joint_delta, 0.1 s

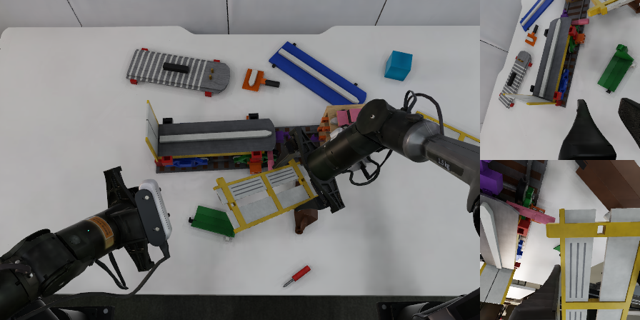R joints 18 102 -55 43 53 53, 251 -94 135, -15 56 -82, -90 -42 -12, 85. L joints -42 55 -22 9 20 32, 196 147 207, 54 -41 -74, -84 -28 -46, 39. Camera 11 5 845, 38 0 -92, -2 -100 -1

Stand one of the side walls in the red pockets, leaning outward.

R515548514631523579459 L396545480624504509501
